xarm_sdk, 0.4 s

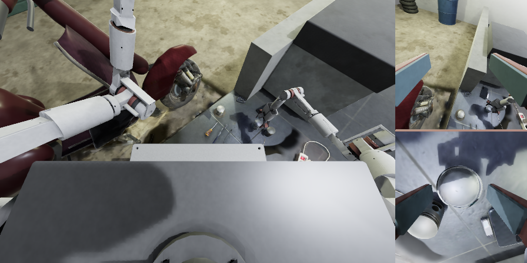R 540 -442 65, -1 0 -100, 99 14 0, 73. L 721 -57 766, 70 -57 -44, -55 -81 18, 78. Base. Camera 117 1 947, 37 0 -93, 0 -100 0
right.set_servo_cartesian([539.9, -441.9, 65.5, -179.8, -0.3, 98.2])
right.set_gripper_position(790)
left.set_servo_cartesian([721.1, -57.3, 765.8, 157.7, -61.6, -14.2])
left.set_gripper_position(850)
base.move(0.0, 0.0, 0.0)

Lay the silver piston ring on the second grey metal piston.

right.set_servo_cartesian([538.0, -442.3, 73.6, -179.6, -0.2, 98.5])
right.set_gripper_position(808)
left.set_servo_cartesian([721.0, -57.4, 765.7, 157.7, -61.6, -14.2])
